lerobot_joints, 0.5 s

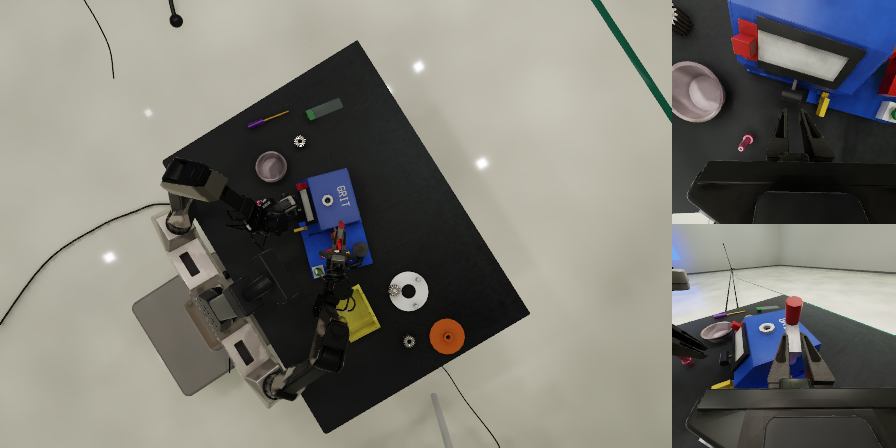R joints 38 106 -46 -79 13 -18, 414 2 165, 62 79 -2, 79 -62 -3, 18. L joints -53 83 -52 10 38 -32, 298 154 104, 51 -4 -86, -4 -100 3, 20. Camera 382 -31 1459, 3 5 -100, 85 -52 0
{"right_j1.pos": 38.0, "right_j2.pos": 106.2, "right_j3.pos": -45.9, "right_j4.pos": -79.5, "right_j5.pos": 12.7, "right_j6.pos": -18.2, "right_grip.pos": 18, "left_j1.pos": -53.0, "left_j2.pos": 82.7, "left_j3.pos": -52.4, "left_j4.pos": 10.5, "left_j5.pos": 38.4, "left_j6.pos": -32.0, "left_grip.pos": 20}

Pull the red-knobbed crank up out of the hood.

{"right_j1.pos": 32.3, "right_j2.pos": 95.6, "right_j3.pos": -34.5, "right_j4.pos": -78.0, "right_j5.pos": 14.5, "right_j6.pos": -16.2, "right_grip.pos": 0, "left_j1.pos": -58.9, "left_j2.pos": 91.8, "left_j3.pos": -58.2, "left_j4.pos": 11.8, "left_j5.pos": 42.7, "left_j6.pos": -35.3, "left_grip.pos": 20}
